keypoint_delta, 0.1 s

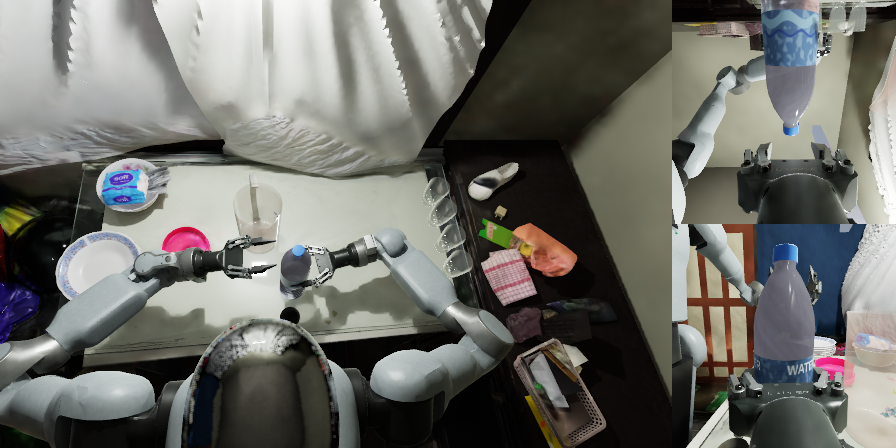R 27 1011 328, -95 10 -28, -29 -1 96, 75. L -18 869 326, 95 -31 8, -9 0 100, 59. Camera 1165, 14 89 43, 99 -15 0

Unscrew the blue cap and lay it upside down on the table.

R500500500488499538511500461 L508499501499499505500499496
